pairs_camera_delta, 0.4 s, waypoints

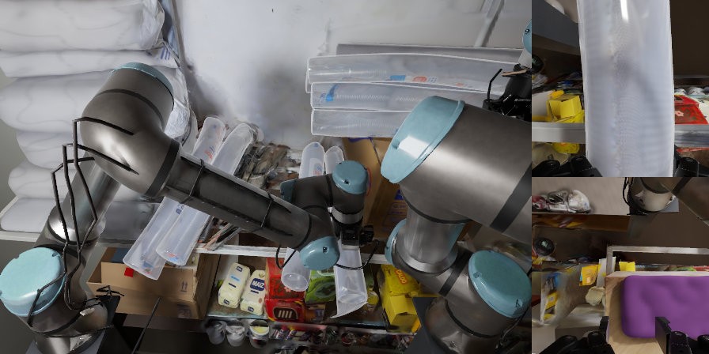R 565 -97 764, 1 76 65, -100 -2 4, 51. L 225 203 906, 13 67 73, -99 1 17, 69. Camera 771, -1 -76 -65

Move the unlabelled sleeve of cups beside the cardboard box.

R: position x=+0 y=+0 z=+0 rotation rx=-0.1 ry=+0.2 rz=+0.2 grip=-1 | L: position x=-1 y=+0 z=+1 rotation rx=+0.0 ry=-0.1 rz=+0.1 grip=-34
